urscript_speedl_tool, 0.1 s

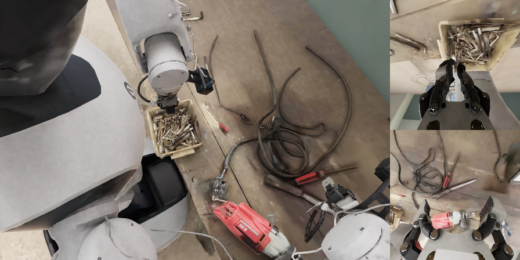R 334 555 30, 44 82 36, 65 -1 -76, 120. L -75 675 306, -6 100 2, 26 4 -97, 6. Camera 775, 0 94 33, 100 0 0

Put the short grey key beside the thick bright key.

speedl(in_tool([0.000, 0.000, 0.000, 0.00, 0.00, 0.00]), a=5) # right
rq_move(0) # right
speedl(in_tool([0.005, -0.155, 0.010, -0.04, -0.06, -0.27]), a=5) # left
rq_move(255) # left
